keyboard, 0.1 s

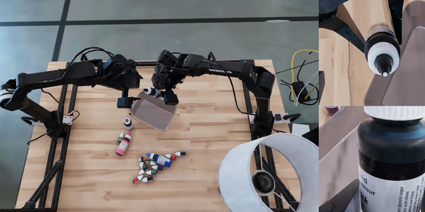R -31 885 452, -59 79 -16, -26 0 96, 35. L -102 802 434, 62 76 17, -7 27 -96, 80. Camera 1027, -2 91 40, 100 2 0

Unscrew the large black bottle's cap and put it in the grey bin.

R> x35 L> d6 f5 w1 j1
